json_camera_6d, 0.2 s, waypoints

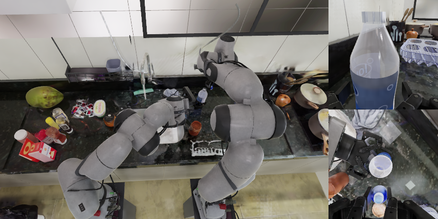R 289 -145 1153, -1 53 85, 67 -62 40, 29. L 272 -78 1297, 89 -17 43, 39 78 -49, 88. Camera 1158, 1 -53 -85
{"right": {"position": [0.289, -0.145, 1.153], "rotation": [-0.740, -0.575, 0.349, 0.672, -0.621, 0.403], "gripper": 0.029}, "left": {"position": [0.272, -0.078, 1.297], "rotation": [0.252, -0.602, -0.758, 0.390, 0.780, -0.490], "gripper": 0.088}}

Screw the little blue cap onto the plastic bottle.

{"right": {"position": [0.289, -0.145, 1.152], "rotation": [-0.740, -0.575, 0.349, 0.672, -0.621, 0.403], "gripper": 0.000}, "left": {"position": [0.272, -0.078, 1.297], "rotation": [0.253, -0.602, -0.758, 0.390, 0.780, -0.489], "gripper": 0.084}}
